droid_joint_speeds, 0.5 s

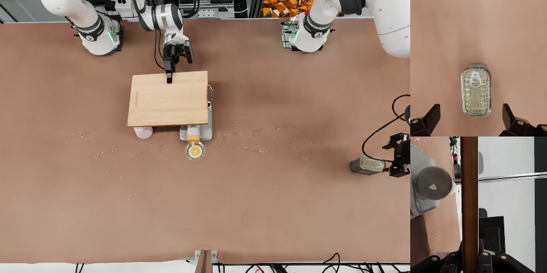R joints 79 32 7 -140 -94 85 86, 299 -145 141, 100 0 3, -3 -7 100, 17. L joints -28 40 50 -97 -35 120 -43, 644 683 148, 0 -1 -100, 97 -23 0, 84. Camera 853 25 1063, -32 -2 -95, 0 100 -2

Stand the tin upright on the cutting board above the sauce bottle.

[0.00, 0.09, -0.06, 0.05, -0.05, 0.03, 0.04, 0.99, 0.04, 0.20, -0.10, -0.01, -0.18, 0.18, 0.02, 0.00]
